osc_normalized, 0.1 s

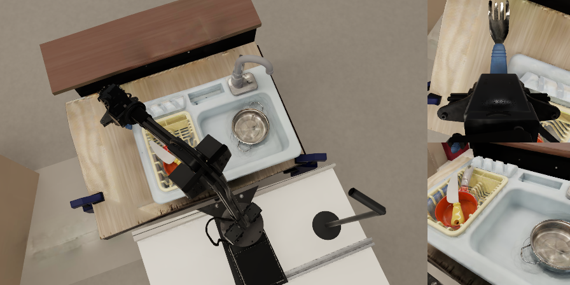R 348 168 116, 11 8 -99, 27 -96 -5, 22. Camera -36 81 1001, 26 -10 -96, -38 -92 0

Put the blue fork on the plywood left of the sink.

[0.015, 0.036, -0.015, 0.000, -0.002, 0.024, 0.98]
